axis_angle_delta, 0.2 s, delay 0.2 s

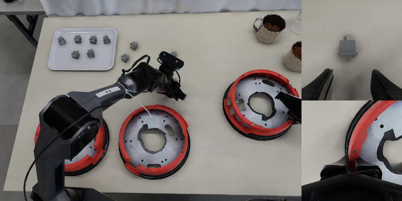R 282 -377 56, -3 -1 -100, 62 78 -3, 9. L 387 13 54, 34 -23 -91, -57 -82 0, 43. Camera 0 1 853, 38 8 -92, 6 -100 -7

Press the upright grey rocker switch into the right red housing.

right position: 0.1 0.2 -0.5; rotation: 0.34 0.03 -0.94 1.4; gripper: 0.0
left position: 0.5 -0.5 0.4; rotation: -0.27 -0.92 -0.27 2.1; gripper: 4.3
